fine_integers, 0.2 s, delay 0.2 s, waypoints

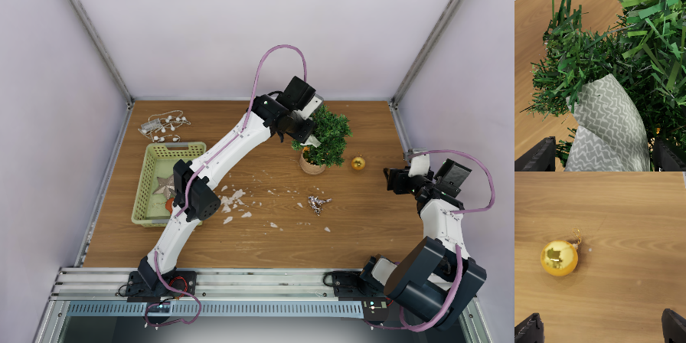R 309 -416 136, 81 8 -59, 9 -100 -1, 64. L 419 -119 216, 48 -44 -76, -68 -73 -1, 53. Camera -112 19 849, 51 0 -86, 0 -100 0
30910,-41568,13604,-27558,-1197,-14045,6357,41936,-11851,21601,25426,-10028,9489,5277

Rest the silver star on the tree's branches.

30929,-41592,13625,-27586,-1087,-14027,6356,40463,-5038,28717,26148,-7461,10786,5296
